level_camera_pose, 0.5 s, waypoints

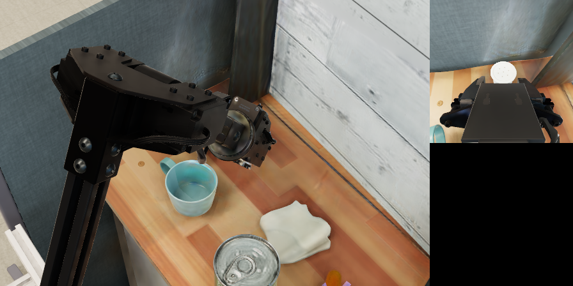R -19 591 528, -36 57 74, 89 -2 45, 43. Camera 620, 0 77 64, 100 0 0
R495648382464557574589498545043

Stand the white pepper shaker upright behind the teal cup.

R501631372464557574589498545044
